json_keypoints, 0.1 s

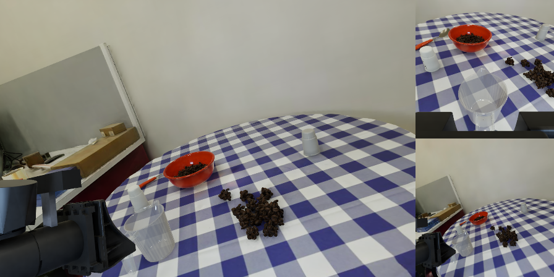R 313 -26 76, 89 9 -44, 14 -99 7, 22. Camera 140 -404 339, 76 57 -31, 49 -82 -30
{"arm": {"points": [205.7, -37.7, 128.9, 309.9, -5.8, 74.5, 315.7, -46.9, 77.4]}}

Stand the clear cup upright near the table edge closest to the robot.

{"arm": {"points": [202.1, -33.9, 126.7, 303.1, 18.8, 73.1, 315.6, -56.2, 76.9]}}
